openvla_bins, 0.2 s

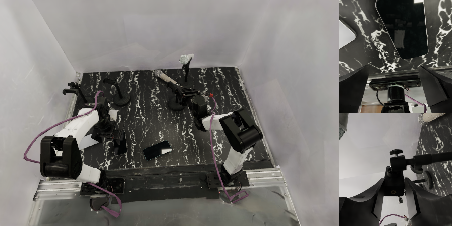R 51 -124 961, -30 -74 60, -10 65 75, 36. L -308 144 915, 3 51 86, 99 7 -8, 89. Camera 928, 0 -53 -85

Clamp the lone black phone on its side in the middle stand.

131 135 124 130 116 102 0 144 129 128 131 114 108 255
